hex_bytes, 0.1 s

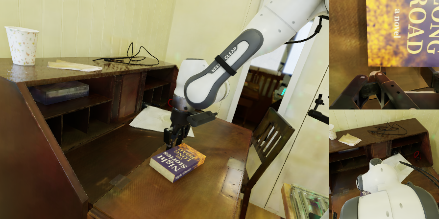R 112 406 717, 0 100 -1, -65 -1 -76, 57. Camera 410, 6 34 94, 98 -19 0

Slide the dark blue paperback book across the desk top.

7DA80475D8008008005AA
